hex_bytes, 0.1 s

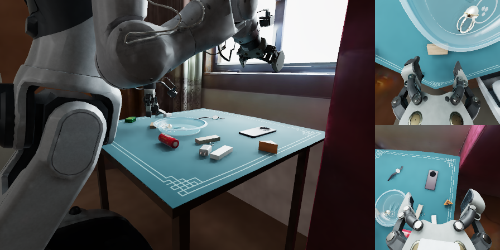R 247 -7 725, 55 58 60, 73 2 -69, 121. L -166 196 946, 0 100 0, 2 0 -100, 78. Camera 259, 0 25 97, 100 0 0

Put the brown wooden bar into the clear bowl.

8008008008008008000008068068A57FF8017D35AB
